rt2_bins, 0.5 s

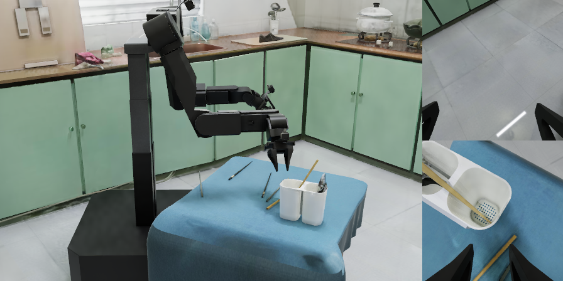R 542 -398 155, 6 -61 -79, -100 -10 -1, 35. L 604 268 160, 82 9 -56, 0 -99 -15, 99. Base. Camera 262 -2027 856, 2 94 -34, 100 -2 0

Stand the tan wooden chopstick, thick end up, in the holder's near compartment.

0 128 141 98 156 131 62 159 128 128 128 128 128 128 3 128 128 128
